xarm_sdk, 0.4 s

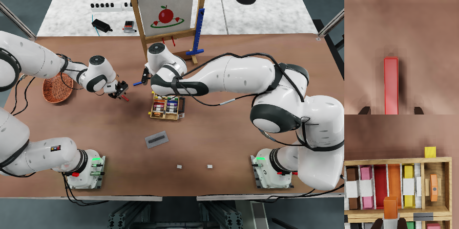R 397 91 122, -1 3 -100, 99 -11 -1, 16. L 443 381 15, 0 0 -100, -78 63 0, 45. Camera -58 18 928, 36 1 -93, 0 -100 -1
right.set_servo_cartesian([397.1, 91.2, 122.2, -179.2, -1.4, 83.5])
right.set_gripper_position(155)
left.set_servo_cartesian([443.1, 380.9, 15.3, 180.0, -0.3, -129.0])
left.set_gripper_position(425)

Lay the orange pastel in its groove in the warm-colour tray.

right.set_servo_cartesian([398.4, 116.2, 77.9, -180.1, 0.0, 83.9])
right.set_gripper_position(0)
left.set_servo_cartesian([443.0, 380.9, 15.4, 180.0, -0.2, -129.0])
left.set_gripper_position(420)
